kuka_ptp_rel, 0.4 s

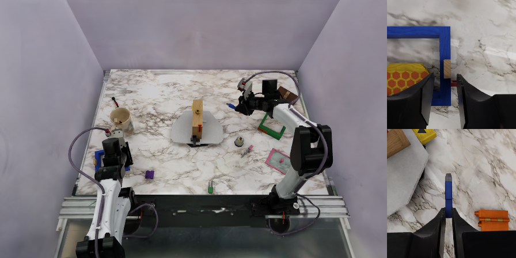R joints 5 100 68 -13 -40 -34, 429 -171 119, 48 68 -55, 83 -56 2, 9. L joints 8 36 19 -28 -4 -4, 203 346 57, 69 17 -71, 24 -97 0, 31. Camera -162 46 951, 50 -1 -87, -1 -100 1

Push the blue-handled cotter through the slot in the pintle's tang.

R: PTP_REL {A1 4.40, A2 -0.62, A3 -2.00, A4 -3.09, A5 -4.66, A6 -7.23}
R: GRIP(0.0)
L: GRIP(32.0)
